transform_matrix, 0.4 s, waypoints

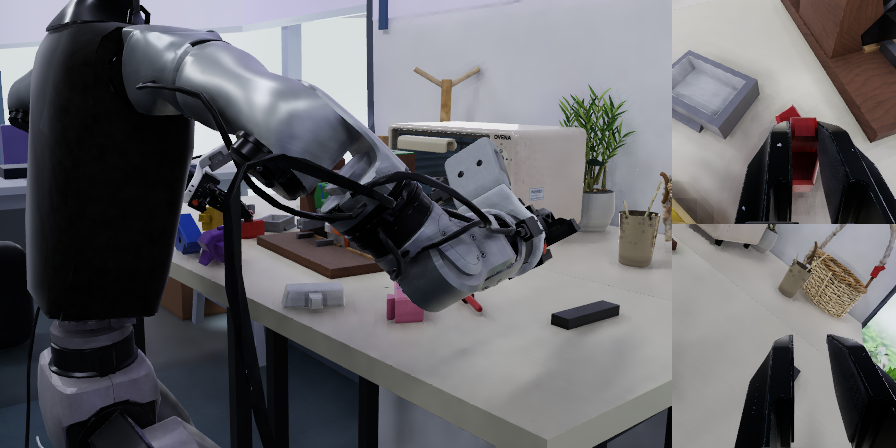R 306 -299 107, 92 40 -4, 35 -76 55, 19. L 275 271 40, 79 -36 -50, -41 -91 0, 14. Camera -232 -733 236, 55 81 -19, 83 -56 0
right matrix: -0.187 0.351 0.918 0.306 0.514 -0.761 0.396 -0.299 0.837 0.546 -0.038 0.107; gripper: 0.019
left matrix: 0.454 -0.410 0.791 0.275 -0.202 -0.912 -0.357 0.271 0.867 0.002 -0.497 0.040; gripper: 0.014

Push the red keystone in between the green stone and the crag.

right matrix: -0.187 0.355 0.916 0.306 0.514 -0.759 0.399 -0.299 0.837 0.545 -0.041 0.107; gripper: 0.018
left matrix: 0.416 -0.484 0.770 0.274 -0.309 -0.872 -0.380 0.264 0.855 -0.080 -0.512 0.060; gripper: 0.000
